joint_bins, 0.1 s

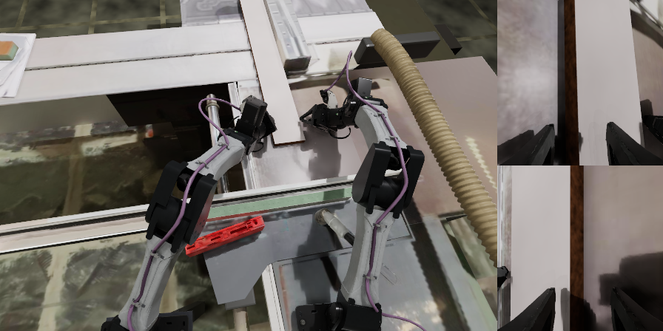R joints -13 152 127 -44 -43 -1, 583 -252 1, 42 60 -68, 8 -77 -63, 38. L joints -30 147 112 -2 5 -52, 573 -113 8, 64 -47 -61, 7 -75 65, 35. Camera 94 5 708, 42 -6 -90, -7 -100 3

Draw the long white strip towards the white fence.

129 130 130 129 129 129 110 128 131 131 128 128 128 97
